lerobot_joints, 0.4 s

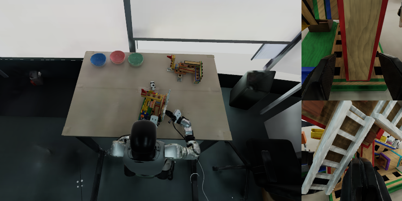R joints -14 -45 19 11 47 -16 48, 308 -115 101, 55 84 0, 84 -55 -1, 0. L joints -29 10 -61 -12 -35 22 64, 293 -59 64, 94 -22 -26, -23 -97 0, 53. Camera -180 -18 1139, 48 0 -88, 4 -100 2
{"right_j1.pos": -14.2, "right_j2.pos": -45.0, "right_j3.pos": 18.8, "right_j4.pos": 10.5, "right_j5.pos": 47.5, "right_j6.pos": -15.9, "right_j7.pos": 48.0, "right_grip.pos": 0, "left_j1.pos": -28.7, "left_j2.pos": 9.8, "left_j3.pos": -60.6, "left_j4.pos": -11.5, "left_j5.pos": -35.0, "left_j6.pos": 21.9, "left_j7.pos": 63.6, "left_grip.pos": 65}

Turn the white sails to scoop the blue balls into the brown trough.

{"right_j1.pos": -14.2, "right_j2.pos": -45.0, "right_j3.pos": 18.8, "right_j4.pos": 10.5, "right_j5.pos": 47.5, "right_j6.pos": -15.9, "right_j7.pos": 48.0, "right_grip.pos": 0, "left_j1.pos": -28.8, "left_j2.pos": 12.7, "left_j3.pos": -58.1, "left_j4.pos": -28.8, "left_j5.pos": -41.8, "left_j6.pos": 34.7, "left_j7.pos": 71.5, "left_grip.pos": 65}
